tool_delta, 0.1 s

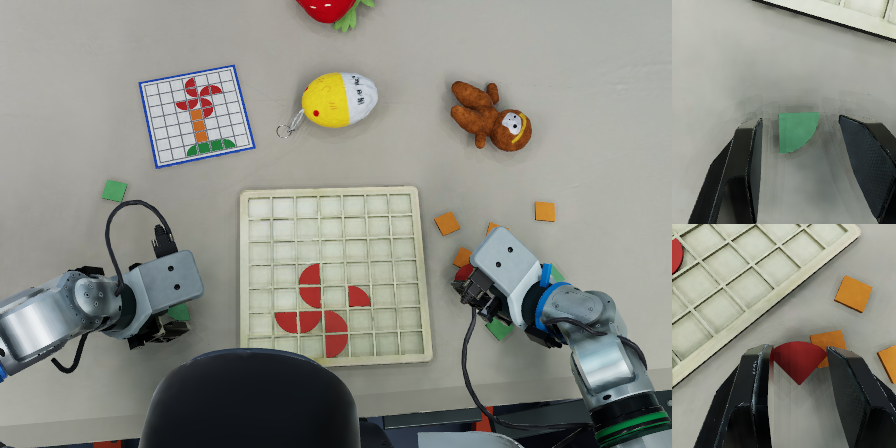R 213 811 249, -49 72 49, 63 -9 77, 33. L -119 827 208, 43 88 21, 37 4 -93, 44. Camera 850, 7 93 35, 100 -7 0

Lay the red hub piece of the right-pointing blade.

R546436532499500503496 L500500500500500500499
